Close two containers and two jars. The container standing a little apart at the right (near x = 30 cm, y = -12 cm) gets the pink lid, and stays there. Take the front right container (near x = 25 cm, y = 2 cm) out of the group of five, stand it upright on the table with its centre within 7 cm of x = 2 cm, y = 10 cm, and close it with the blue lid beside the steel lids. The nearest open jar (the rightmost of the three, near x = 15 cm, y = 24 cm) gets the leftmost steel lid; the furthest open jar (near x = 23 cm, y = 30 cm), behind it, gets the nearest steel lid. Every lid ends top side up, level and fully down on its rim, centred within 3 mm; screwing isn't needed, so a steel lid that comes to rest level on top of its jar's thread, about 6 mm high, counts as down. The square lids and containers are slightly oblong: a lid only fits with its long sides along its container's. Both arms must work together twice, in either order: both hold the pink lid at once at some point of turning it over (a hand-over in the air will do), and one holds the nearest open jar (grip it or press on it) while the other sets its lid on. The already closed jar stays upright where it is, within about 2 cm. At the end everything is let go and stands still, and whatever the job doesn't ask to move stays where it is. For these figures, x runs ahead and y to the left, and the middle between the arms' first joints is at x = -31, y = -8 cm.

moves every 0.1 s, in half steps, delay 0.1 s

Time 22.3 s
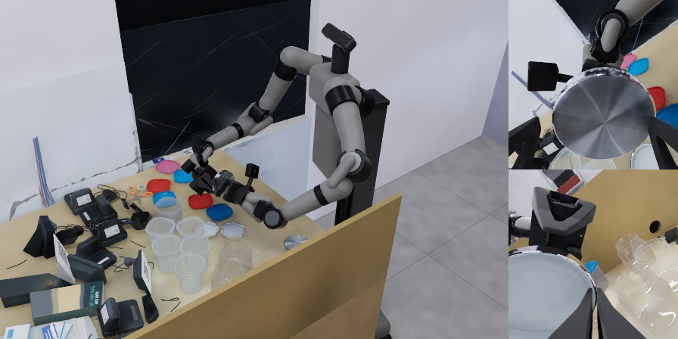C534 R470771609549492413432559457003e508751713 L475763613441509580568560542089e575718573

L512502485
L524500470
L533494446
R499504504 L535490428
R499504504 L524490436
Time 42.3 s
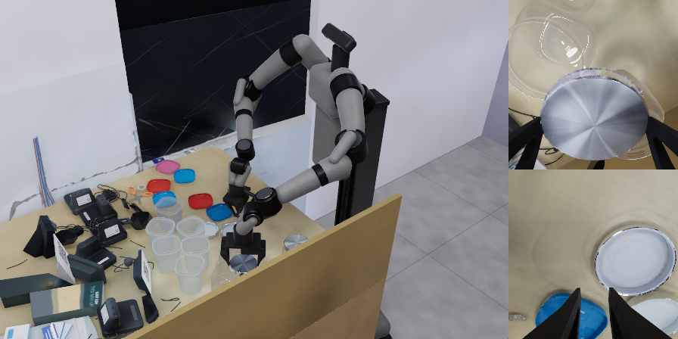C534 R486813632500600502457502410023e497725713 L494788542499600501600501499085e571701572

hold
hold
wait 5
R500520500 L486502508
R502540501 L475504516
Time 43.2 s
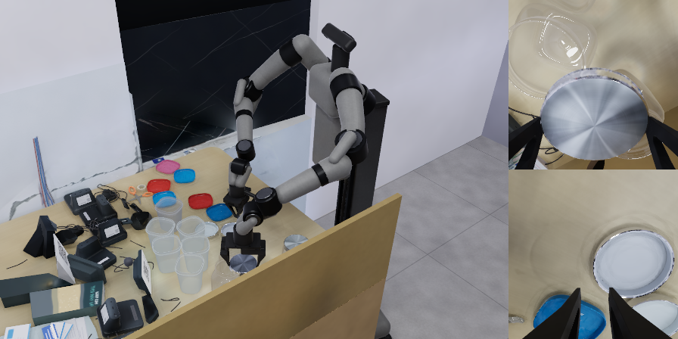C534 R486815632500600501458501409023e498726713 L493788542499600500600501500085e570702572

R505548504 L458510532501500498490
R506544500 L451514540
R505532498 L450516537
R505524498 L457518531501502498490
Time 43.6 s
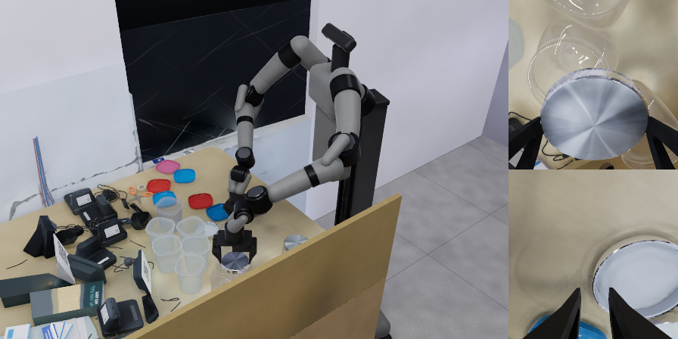C534 R486823632500600501457501410023e499730711 L485791548499600501600501500085e565705573

R501510498498500499484 L476520519
R500504500500500500484 L490520511
R501500503500500500493 L499520504
L502520501
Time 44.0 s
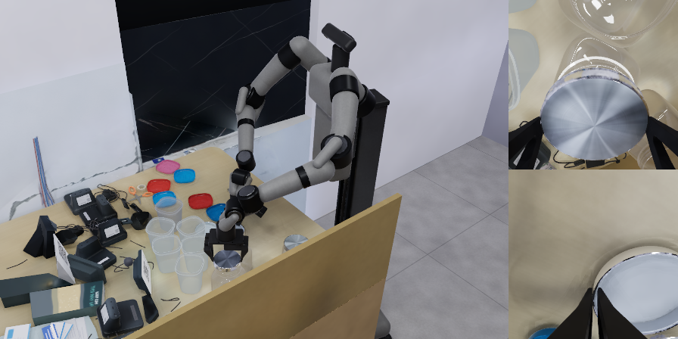C534 R487825632500600500458501409004e500731710 L481793550500600501600500500085e561708575

R499500502500500500496 L499516502
L497512503
L497512503
L499512504
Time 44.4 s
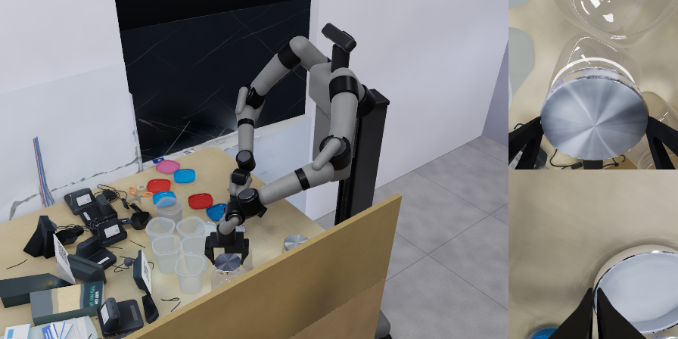C534 R487825632500600500458500409003e499731710 L481795550500600500600500501085e560709575

R499486502 L499510504
R497472501 L499508504
R497458501 L499508504
R494452504 L501508503
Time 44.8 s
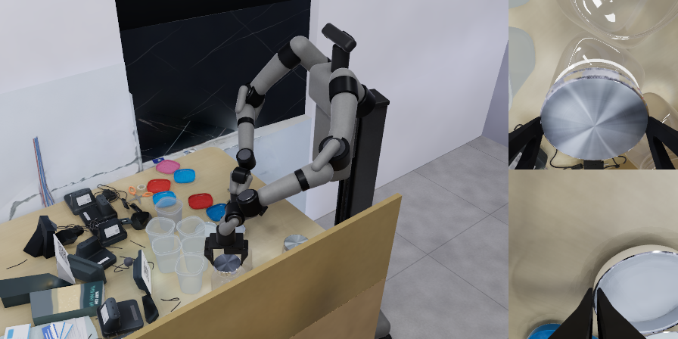C534 R487821631500600499458499409003e499730711 L481796550500600500600500501085e560709575

R496462505 L503506503
R495474507 L502506505
R498488506 L500504504
R498494506 L500504504
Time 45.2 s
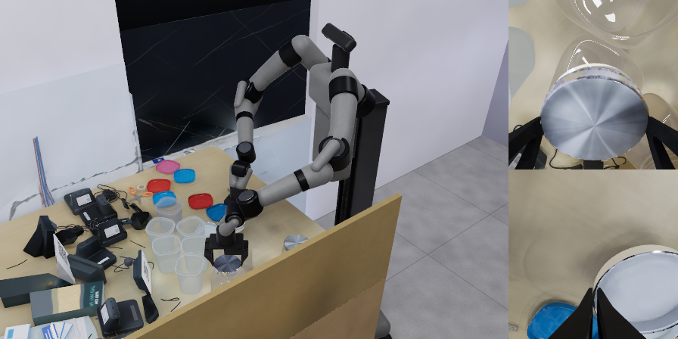C534 R487815631500600499459499409003e498727713 L481796550500600500600500501085e560710576

R500498506
R500498506
R499498504
R499498504
hold
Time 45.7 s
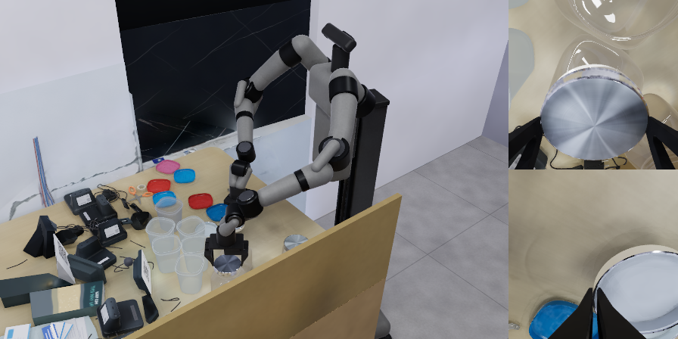C534 R487815632500600500458500409003e498727713 L481796550500600500600500500085e560710576

hold
hold
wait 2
L500500500500500500514
L500500500498500499507
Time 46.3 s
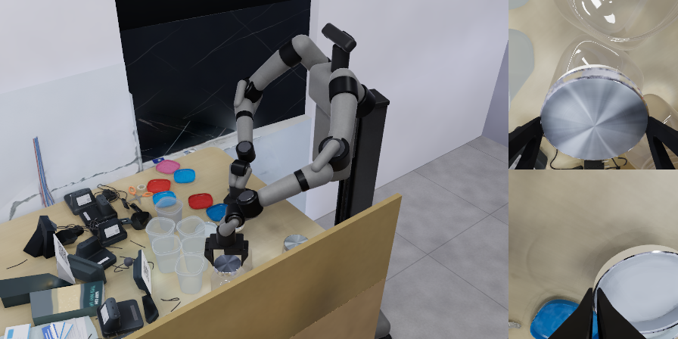C534 R486815632500600500458500409003e497726713 L481797550500600500600500500085e560710576

L500500500498500499505
hold
L500496496
L499498497
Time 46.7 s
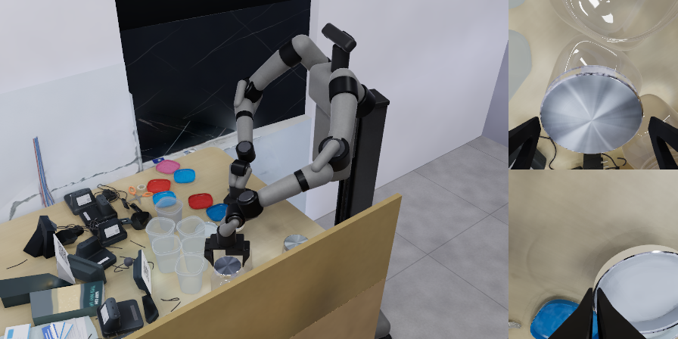C534 R486815632500600500458500409003e497726713 L482797550501600500600499500090e560710576

hold
hold
L499484497
L499472497
L502452501
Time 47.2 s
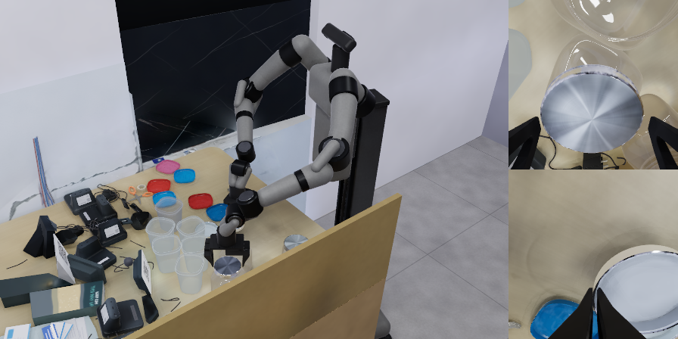C534 R486815632500600500458500409003e497726713 L482796550501600500600499500090e561708575

L501436498
L500444494
L502462494
L506484500
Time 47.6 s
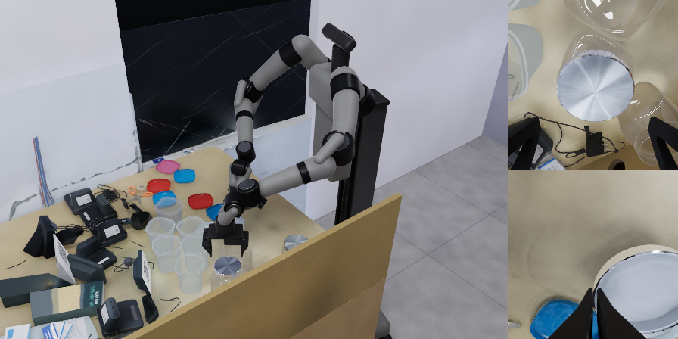C534 R486815632500600500458500409003e497726713 L480785549499600499600501500090e562704574

L508496503
L508502501
L504502500
L504500501
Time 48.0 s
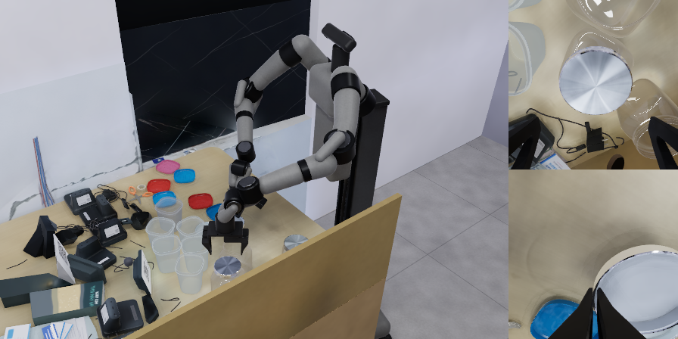C534 R486815632500600500458500409003e497726713 L481784549500600499600500500090e563703574

L504500501
hold
hold
hold
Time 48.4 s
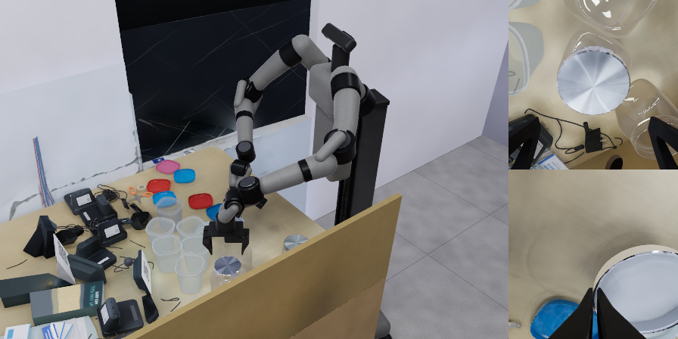C534 R486815632500600500458500409003e497726714 L481784549500600499600500500090e563703574

hold
R505486498488498498497 L505496517513498500500
R508474496477496498497 L509492533523494502500
R510454495457490495497 L518486560539490504500
R509434493443488492497 L524478579554486505500
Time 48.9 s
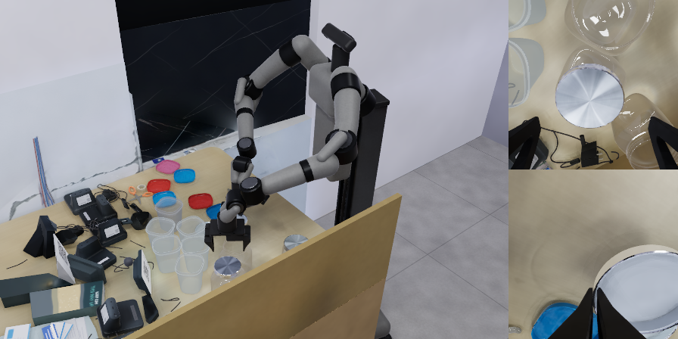C534 R489810630503599484462487408003e498725722 L483783557499599516600500505090e566702573

R511426500435488491497 L529476588562482506500
R516430502434488488497 L532476591564482506500
R521430501434486488497 L535478596566482507500
R520424499431486490497 L533478595566482507500
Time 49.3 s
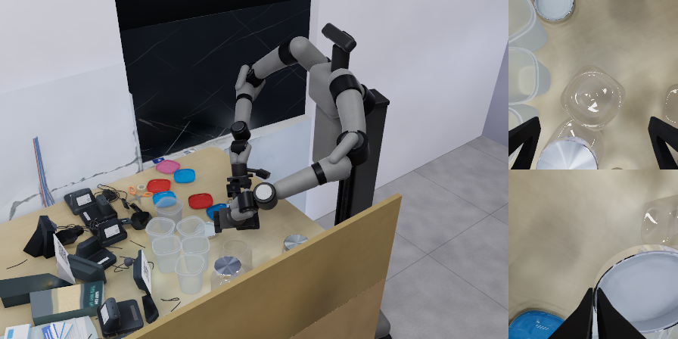C534 R492793628513580441469447421003e501722738 L488777578490580559598499518090e574703571

R522422498432486488497 L536482594566482505500
R522422498432486488497 L535480596566482505500
R521424495432486488497 L533478595566482507500
R516432497436488489497 L533478595566480507500
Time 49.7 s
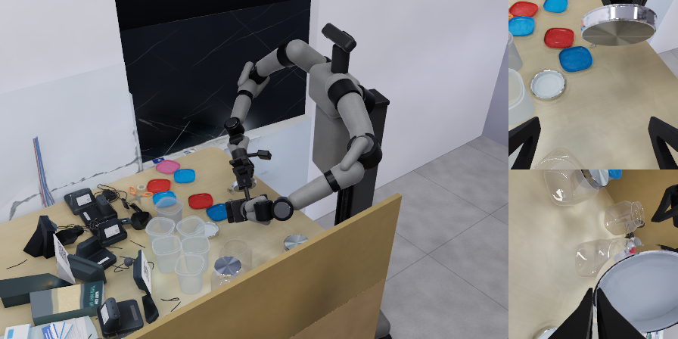C534 R497774626527540412471416453003e505724745 L495771599478543588596492528090e582705570

R515446499446490491497 L530478592564480506500
R517450494454490492497 L531480590562482506500
R514464492469492493497 L516466568545486504500
R508478495480496497497 L503454550531490503500
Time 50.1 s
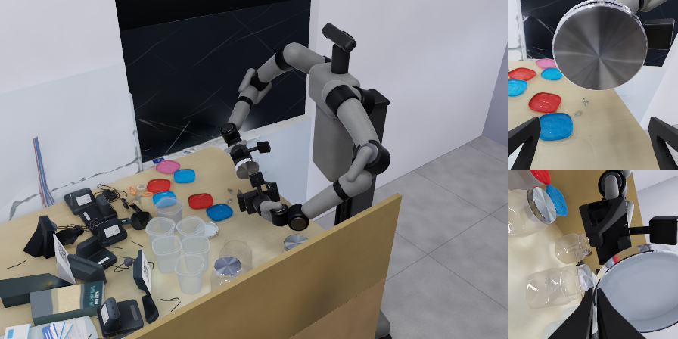C534 R499764626534508406468407480003e507730745 L501766619467500594592479533090e587709570

R503490497490498498497 L490452520513494505500
R503496497 L488460504502496505500
Re509520499 L491482497
Re509520499 L494494498
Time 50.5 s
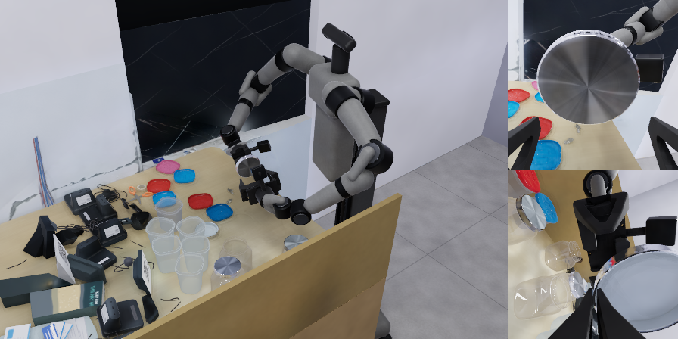C534 R498763626534506406468407483003e507732744 L500759621465496594592480534090e588709570

R507500498
R510498497
hold
hold
